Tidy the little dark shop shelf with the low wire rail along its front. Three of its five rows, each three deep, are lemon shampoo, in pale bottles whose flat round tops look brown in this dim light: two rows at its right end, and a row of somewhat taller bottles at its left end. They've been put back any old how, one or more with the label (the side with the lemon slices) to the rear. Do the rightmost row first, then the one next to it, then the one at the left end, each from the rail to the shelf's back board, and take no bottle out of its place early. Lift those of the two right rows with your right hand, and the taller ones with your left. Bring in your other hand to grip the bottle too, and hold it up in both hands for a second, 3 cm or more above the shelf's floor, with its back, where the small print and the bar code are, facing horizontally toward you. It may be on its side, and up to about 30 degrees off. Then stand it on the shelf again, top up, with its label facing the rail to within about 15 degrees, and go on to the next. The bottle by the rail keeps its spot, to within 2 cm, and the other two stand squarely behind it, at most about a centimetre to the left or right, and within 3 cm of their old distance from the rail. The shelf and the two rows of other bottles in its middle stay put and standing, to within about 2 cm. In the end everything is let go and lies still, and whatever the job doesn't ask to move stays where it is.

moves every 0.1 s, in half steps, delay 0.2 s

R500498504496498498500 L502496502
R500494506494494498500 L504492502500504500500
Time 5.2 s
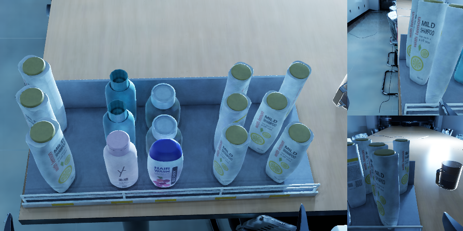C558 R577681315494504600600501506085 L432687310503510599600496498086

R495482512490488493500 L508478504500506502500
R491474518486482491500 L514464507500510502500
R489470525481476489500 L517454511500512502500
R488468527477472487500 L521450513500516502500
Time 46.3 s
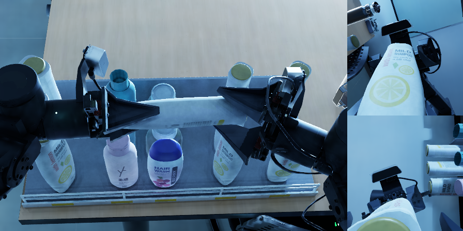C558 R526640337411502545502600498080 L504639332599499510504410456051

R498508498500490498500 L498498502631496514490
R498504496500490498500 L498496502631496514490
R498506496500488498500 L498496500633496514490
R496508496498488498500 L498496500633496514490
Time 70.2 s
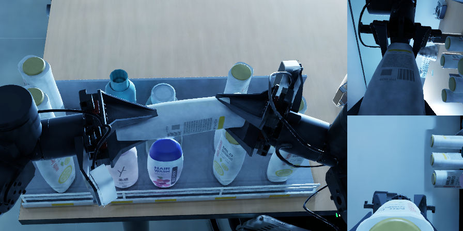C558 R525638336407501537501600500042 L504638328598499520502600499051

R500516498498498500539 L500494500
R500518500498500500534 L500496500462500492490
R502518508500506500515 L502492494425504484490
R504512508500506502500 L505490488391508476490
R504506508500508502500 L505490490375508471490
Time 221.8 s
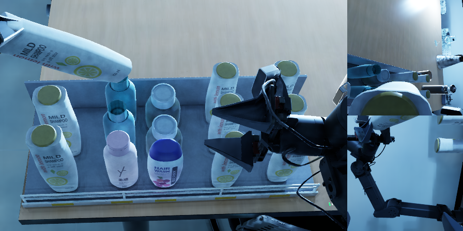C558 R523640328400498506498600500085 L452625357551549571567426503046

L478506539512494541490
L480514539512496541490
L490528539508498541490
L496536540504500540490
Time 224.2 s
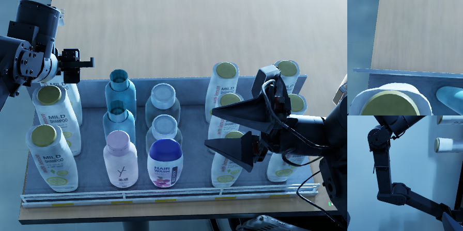C558 R523641328400499506499600500085 L453674378495582557600500508046

L498504500496500500523
L498506494490500499523
L498506492492500500520
L496506494494500500505
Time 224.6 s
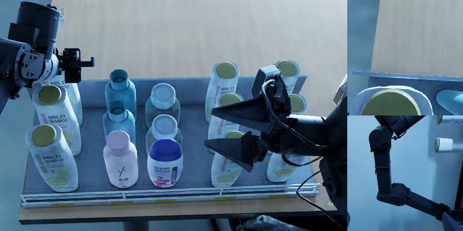C558 R523641328400499506499600500085 L454674379495580559600500508048

L498504498
L498504498
L498504498
L498504498
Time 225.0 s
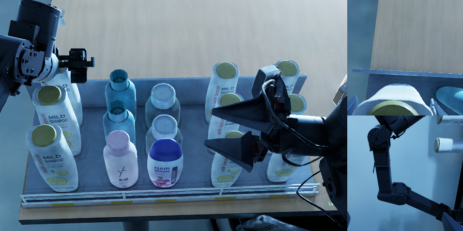C558 R523641328400499506499600500085 L454674378496582557600500507069

hold
hold
hold
hold
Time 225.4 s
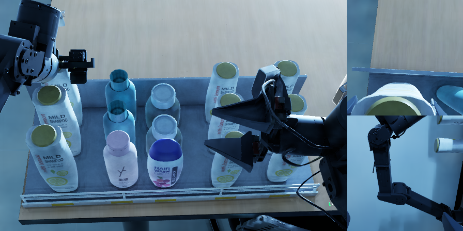C558 R523641328400499506499600500085 L454675378495582556600500507069

hold
L498490500
L498480500
L500458492
L501444486
L501442474
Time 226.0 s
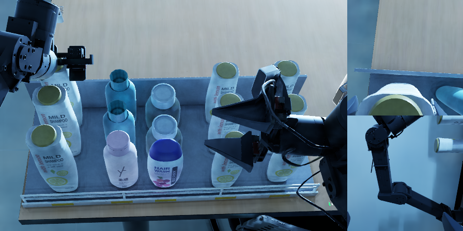C558 R523641328400499506499600500085 L453673378496582557600500508069

L502448464
L504468466
L501482474
L499492484
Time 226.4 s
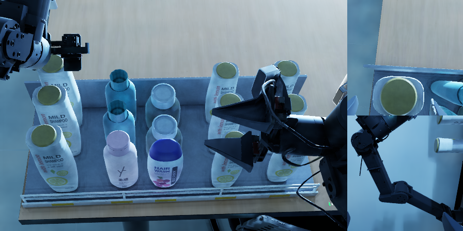C558 R523641328400499506499600500085 L454661374496582557600499508069

L498492492
L498494496
L498496496
L498496496
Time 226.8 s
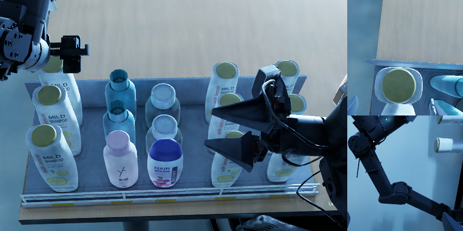C558 R523641328400499506499600500085 L454660372496583556600500508069

L498496498
L500496498
hold
hold
hold
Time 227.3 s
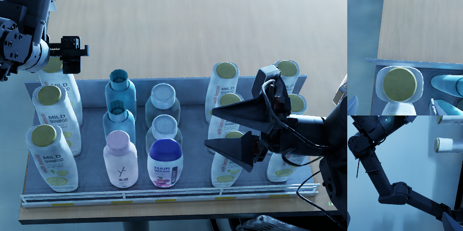C558 R523641328400499506499600500085 L454660372495583556600500508069

hold
hold
hold
hold
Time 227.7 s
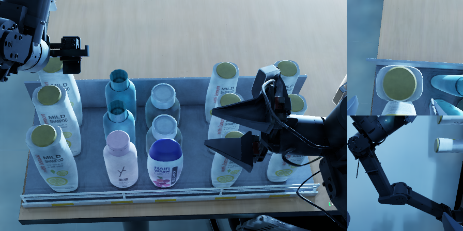C558 R523641328400499506499600500085 L454659372495583556600500508069

hold
hold
hold
hold
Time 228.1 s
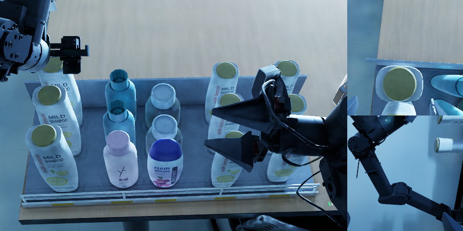C558 R523641328400499506499600500085 L454659372495583556600500508069

hold
hold
hold
hold
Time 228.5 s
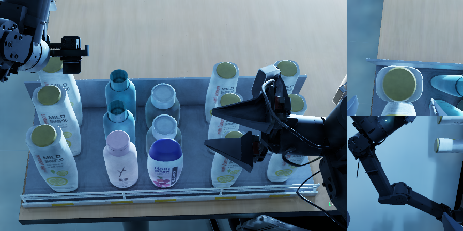C558 R523641328400499506499600500085 L454659372495583556600500508069

done
